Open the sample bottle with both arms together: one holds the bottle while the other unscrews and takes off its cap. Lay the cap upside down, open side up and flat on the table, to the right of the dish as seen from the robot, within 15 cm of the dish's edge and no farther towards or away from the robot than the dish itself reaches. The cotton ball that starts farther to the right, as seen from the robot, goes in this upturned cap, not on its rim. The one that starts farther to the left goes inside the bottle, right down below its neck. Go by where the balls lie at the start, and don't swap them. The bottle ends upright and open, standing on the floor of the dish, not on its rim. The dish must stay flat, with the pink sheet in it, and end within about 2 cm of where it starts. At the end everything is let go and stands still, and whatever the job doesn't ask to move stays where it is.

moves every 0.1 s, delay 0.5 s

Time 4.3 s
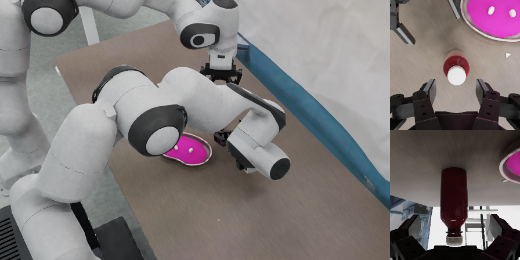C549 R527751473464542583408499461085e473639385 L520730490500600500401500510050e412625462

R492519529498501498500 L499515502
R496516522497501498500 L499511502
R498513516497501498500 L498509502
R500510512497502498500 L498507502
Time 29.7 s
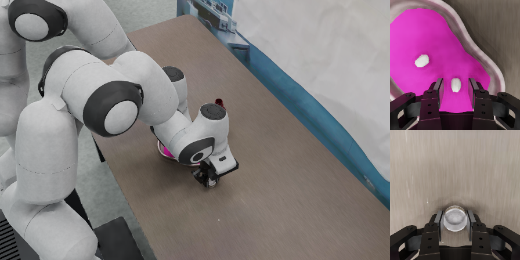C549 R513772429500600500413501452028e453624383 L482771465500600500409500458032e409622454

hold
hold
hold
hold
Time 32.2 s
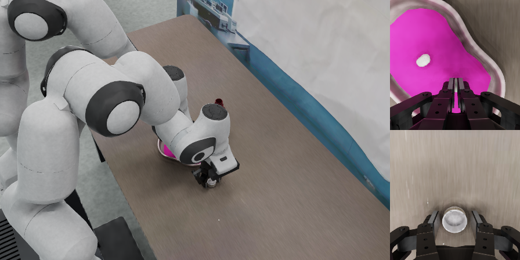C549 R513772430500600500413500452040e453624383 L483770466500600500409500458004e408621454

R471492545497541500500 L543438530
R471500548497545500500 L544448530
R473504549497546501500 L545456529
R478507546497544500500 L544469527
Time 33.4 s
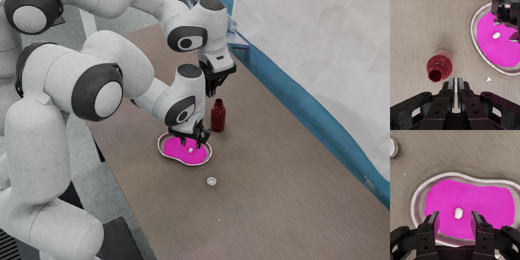C549 R496761460500600503405499532040e442623388 L513728488501600501409501458004e406621457

R505516503499504498500 L504496499
R505514503499503498500 L503497499
R504513503499503498500 L503497499
R504511503500503499500 L503497498
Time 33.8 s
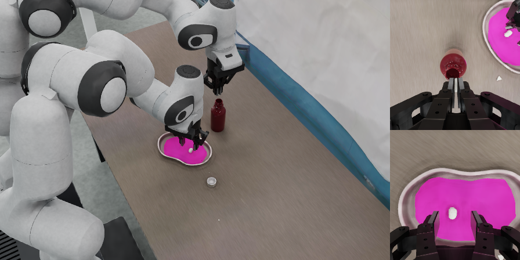C549 R495766462498600501409498541040e443625392 L518730491500600501409501458004e411624459

R503510504500503499500 L503497498
R503509504500503499500 L503497498
R503508503 L503497498
R503507503 L503497498
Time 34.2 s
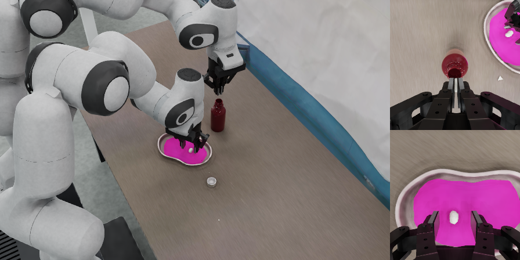C549 R495769462498600500409498542040e444627394 L519730491500600501409501458004e411624460

R503507503 L503498498
R503507503 L503499498
R503507503 L502500498
R503506503 L502500497
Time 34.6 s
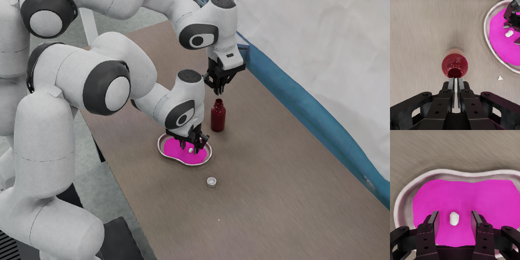C549 R495770462498600500410498543040e444627395 L519730491500600501409500458004e411624460

R502505502 L501500497
R501502502 L501500497
L501500497
L501500497
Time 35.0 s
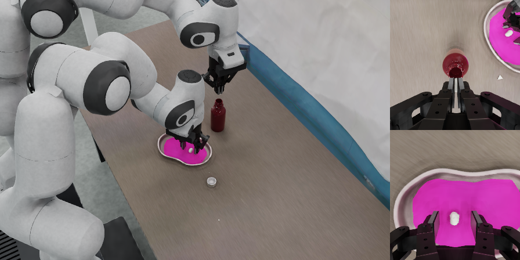C549 R495770462498600501410498543040e444628395 L519729492500600500409500458004e412625460

L501500497
L501500497
L501500498
hold
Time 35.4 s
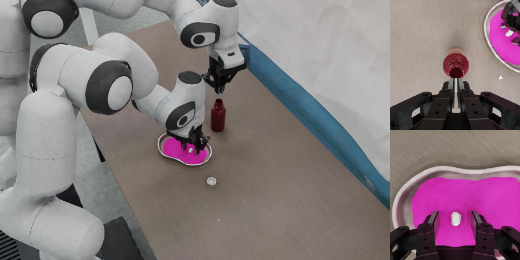C549 R496772462499600500410499544040e445629396 L519729492500600500409500458004e412625460

hold
hold
hold
hold
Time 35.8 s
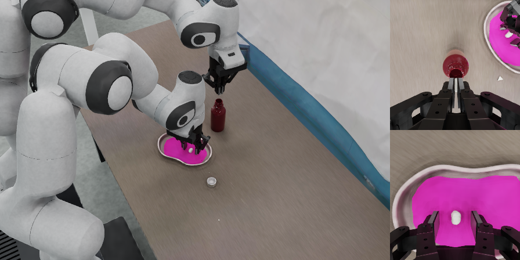C549 R496771463499600501411499545040e445629397 L520729491500600500409500458004e412625459

hold
hold
R501500498499499499460
R501500498499499499460
R501500498499500499464
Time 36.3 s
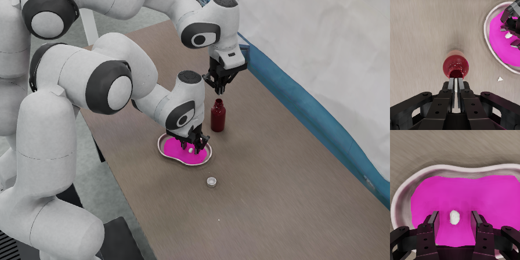C549 R496771463499600501411499545040e444629397 L520729491500600500409500458004e412625459

R501500498500500499474
R501500498500500500484
R501500498500499500494
R501500498
R501500498
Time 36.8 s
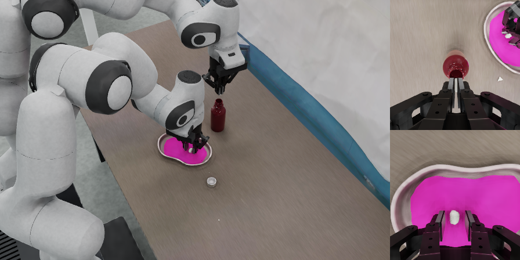C549 R496771463499600500411499545021e444629397 L520729491500600500409500458004e412625459

R501500498
R501500498
R501500498
R501500498
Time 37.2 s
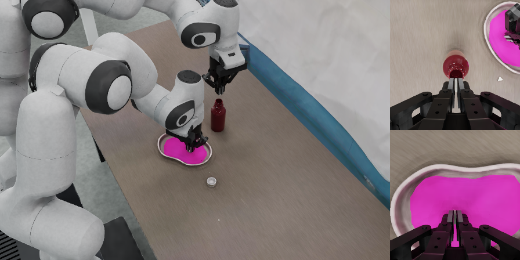C549 R496771463499600500411499545004e444629397 L520729491500600500409500458004e412625459

R501500498
R501495498 L499504500
R501490498 L499508500
R503481493 L499514500
R505472487 L499518500
R512471470 L500519501
R517472452 L501517501
R521480437 L501514501
R523486429 L501511501
R519491434 L500508501
R515493442 L500506500
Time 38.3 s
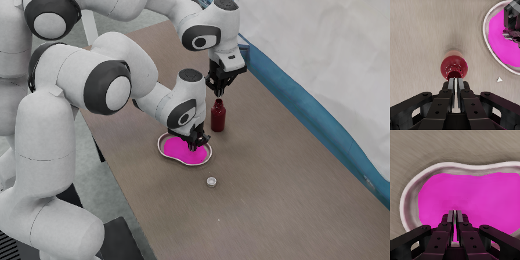C549 R498768462501600501411500545004e444627395 L519732491498600499409498458004e413626460

R509494456 L500505500
R506495467 L499505500
R501499478 L499504500
R499502485 L499504500
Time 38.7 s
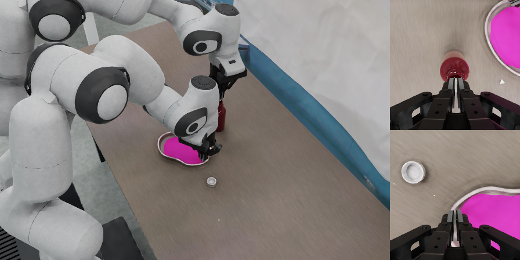C549 R508764446500600500411500545004e446623387 L520736491498600499409498458004e415627460

R496505491 L499503500
R495507496 L499503500
R495508498 L499503500
R495509500 L499503500
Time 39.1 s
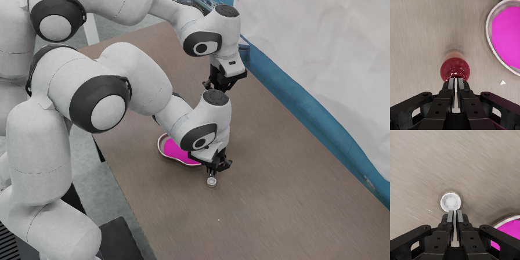C549 R514764432499600499411500545004e447621382 L520737491498600499409498458004e416627460

R496509501 L498502500
R496509501 L497501500
R496508501 L497499500
R496507501 L497498499
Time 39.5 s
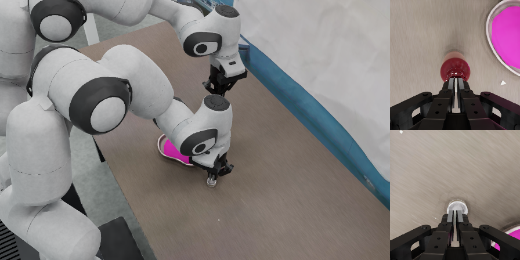C549 R514765429500600499410500544004e448621381 L520737491498600499409498458004e416627460

R496506502 L496498499
R496504502 L496498499
R497503502 L496498499
R497503502 L496498499
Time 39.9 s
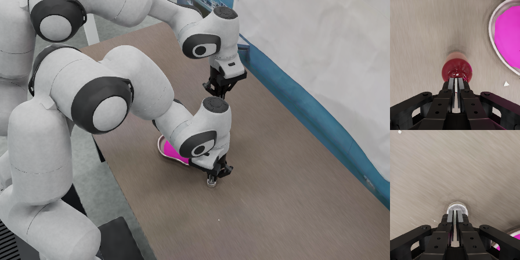C549 R514767429500600499410500544004e449622382 L520738491500600500409500458004e416627460

R497503502 L496498499
R497503502 L497498499
R497503502 L498498500
R497503502 L499499500
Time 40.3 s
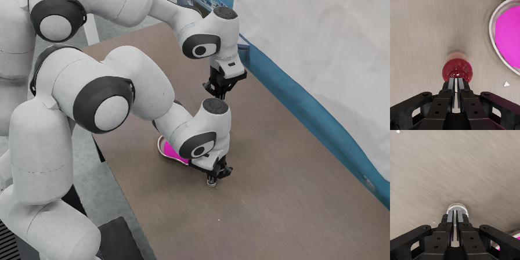C549 R514768429500600499410501544004e449622383 L520738491500600500409500458004e416627460

R497502501
R498502500
hold
hold
hold
